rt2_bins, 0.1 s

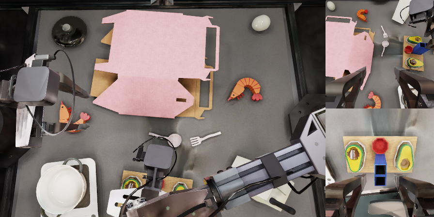R -181 22 143, 0 0 -100, -13 -99 0, 44. L 2 150 255, 0 -64 -76, -100 0 0, 51. Camera -107 -8 698, 24 1 -97, -1 -100 -1

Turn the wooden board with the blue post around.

0 128 127 122 128 127 129 41 128 126 128 128 128 128 0
